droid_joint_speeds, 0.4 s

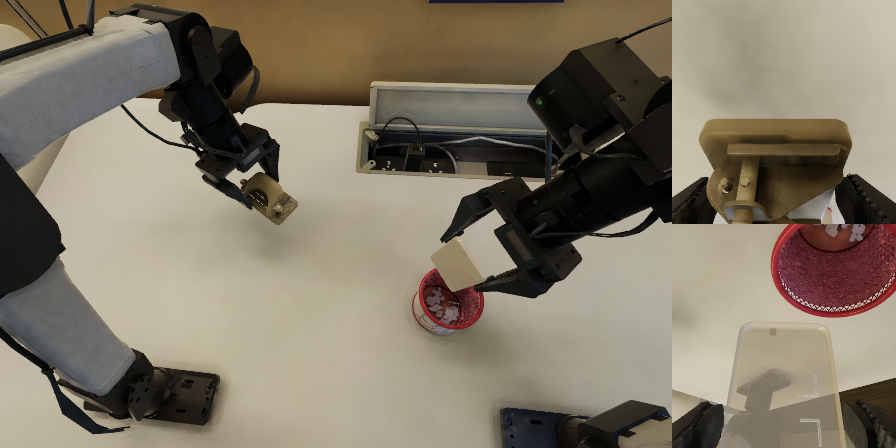R joints 26 82 76 -78 -31 81, 189 -121 200, -17 49 -85, -82 -55 -16, 54. L joints -13 112 93 -79 19 -69, 316 180 115, -20 -28 -94, 83 -55 -2, 51. Camera 50 2 566, 42 9 -90, 10 -99 -5

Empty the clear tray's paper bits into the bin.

[0.11, 0.08, 0.12, 0.21, 0.09, -0.39, 0.83, 0.00, 0.00, 0.00, 0.00, 0.00, 0.00, 0.87]
